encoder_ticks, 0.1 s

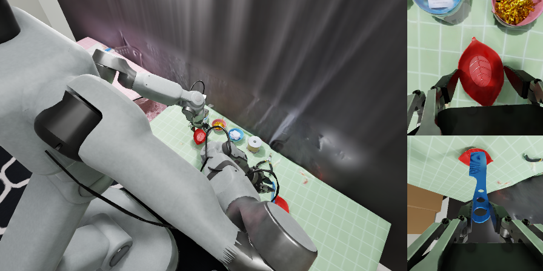R joints -44 19 -36 112 -79 -25 -70, 376 -458 220, 50 -51 -69, 72 70 0, 28. L joints 16 -88 54 -47 -119 14 -57, 516 -7 38, 20 6 -98, 27 -96 -1, 71. Camera -78 -510 1009, 48 39 -78, 63 -78 0
1549,2261,1637,3327,1145,1759,1257,28,2227,1051,2665,1514,694,2202,1397,71

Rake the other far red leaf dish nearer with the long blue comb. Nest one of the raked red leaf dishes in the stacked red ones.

1548,2255,1637,3349,1140,1752,1242,0,2226,1051,2666,1514,693,2201,1398,48
